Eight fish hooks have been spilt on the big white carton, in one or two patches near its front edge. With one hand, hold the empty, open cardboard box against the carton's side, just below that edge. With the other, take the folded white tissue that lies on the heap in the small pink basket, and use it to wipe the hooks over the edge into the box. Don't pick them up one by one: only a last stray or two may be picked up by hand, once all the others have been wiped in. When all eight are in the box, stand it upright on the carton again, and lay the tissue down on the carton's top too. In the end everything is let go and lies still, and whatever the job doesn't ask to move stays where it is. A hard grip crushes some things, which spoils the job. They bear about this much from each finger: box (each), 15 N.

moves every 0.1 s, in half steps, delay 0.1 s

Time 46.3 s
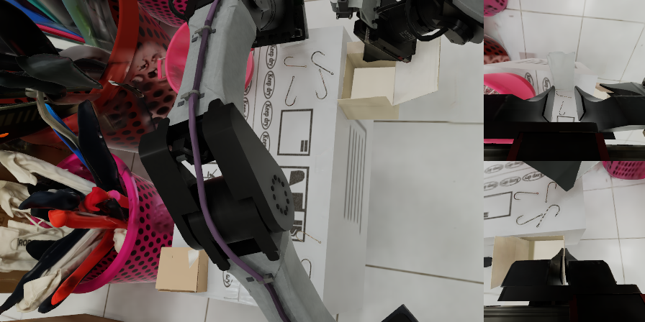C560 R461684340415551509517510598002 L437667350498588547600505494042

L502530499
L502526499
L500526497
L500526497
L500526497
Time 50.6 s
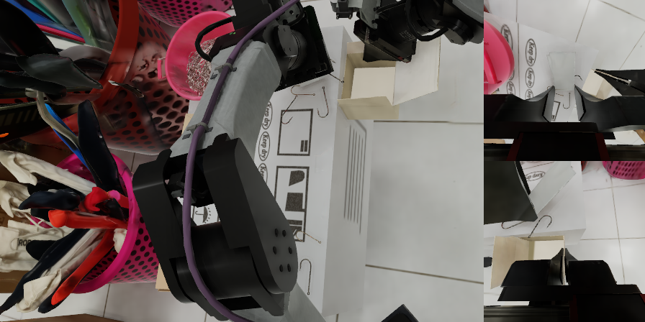C560 R461684340415551509517510598002 L443670332489589543598503519042

L481444447507410505490
L476454441504406505490
L472456442505404506490
L468456444506402508490
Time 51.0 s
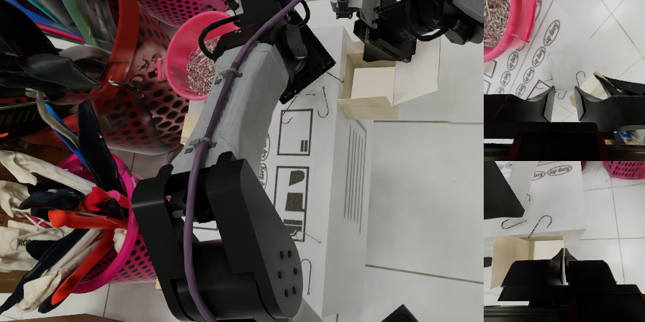C560 R461684340415551509517510598002 L442666327472589536582503556042

L465454443508402512490
L462454446509404513490
L454452455510404515490
L450454463509404516490
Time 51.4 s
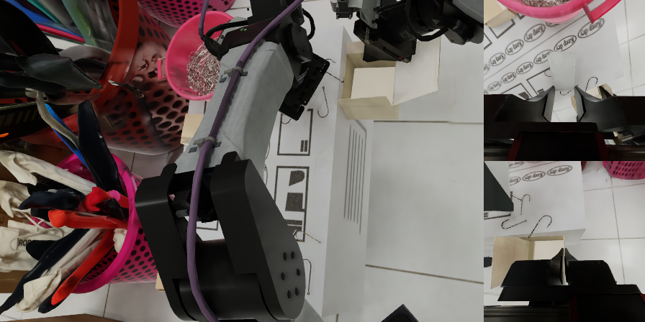C560 R461684340415551509517510598002 L439667321457588520549504587042

L441462474506408516490
L433482471500412516490
L433496465493424514490
L433494462490434513490
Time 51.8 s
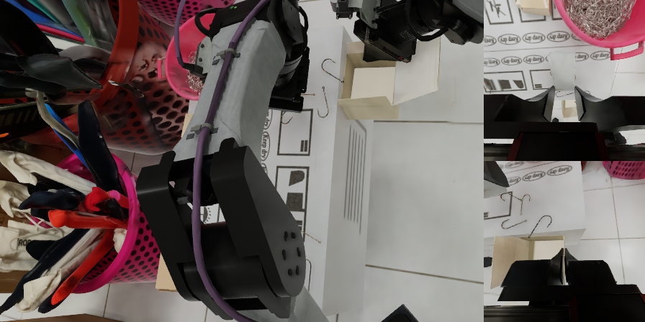C560 R461684340415551509517510598002 L434664321449586506509499600042

L447484466492452512490
L461478470492466512490
L471476469491478511490
L475478474491486508490
